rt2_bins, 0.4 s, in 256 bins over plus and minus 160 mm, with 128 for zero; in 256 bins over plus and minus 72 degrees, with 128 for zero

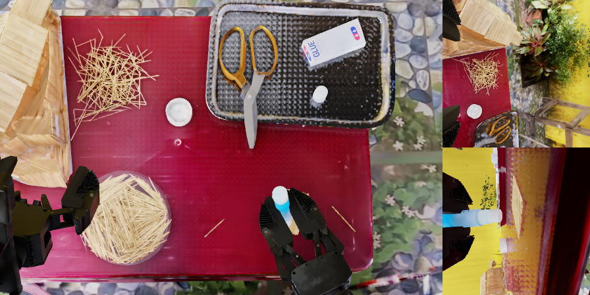R 332 -87 75, 88 39 -28, -41 91 0, 15. L 367 226 236, 78 -13 -61, -16 -99 1, 82. Camera 175 4 1108, 23 0 -97, -1 -100 0

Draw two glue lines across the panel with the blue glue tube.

0 126 121 128 128 128 128 254 128 128 128 128 128 128 0
